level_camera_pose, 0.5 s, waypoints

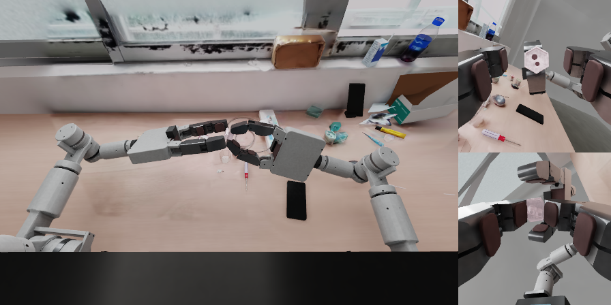R 3 542 398, -96 -23 17, -29 80 -53, 26. L -18 533 401, 98 -20 4, -4 -41 -91, 101. Base. Head 0 58. Camera 797, 0 85 53, 100 0 0
R501635349404477517471580447026 L496633350598480504496459409101 B500500500 E500500

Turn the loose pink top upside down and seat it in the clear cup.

R501635349404477517471580447025 L497633350598480505496458409101
